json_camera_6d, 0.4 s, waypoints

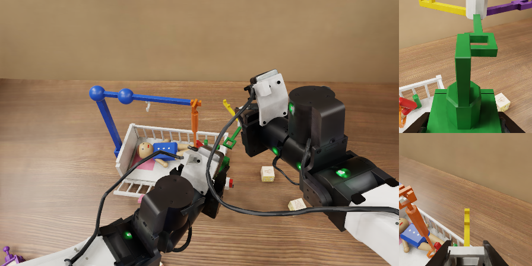R 86 -42 559, -43 -44 79, 88 -39 26, 22. L 32 67 581, 50 -50 70, 86 39 -33, 39. Camera 703, -4 -60 -80
{"right": {"position": [0.086, -0.042, 0.559], "rotation": [-0.199, -0.810, -0.552, 0.883, -0.393, 0.258], "gripper": 0.022}, "left": {"position": [0.032, 0.067, 0.581], "rotation": [0.107, -0.771, -0.628, 0.858, 0.391, -0.334], "gripper": 0.039}}

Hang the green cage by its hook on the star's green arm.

{"right": {"position": [0.083, -0.044, 0.558], "rotation": [-0.201, -0.805, -0.559, 0.876, -0.402, 0.265], "gripper": 0.010}, "left": {"position": [0.034, 0.066, 0.581], "rotation": [0.101, -0.774, -0.626, 0.854, 0.390, -0.344], "gripper": 0.028}}
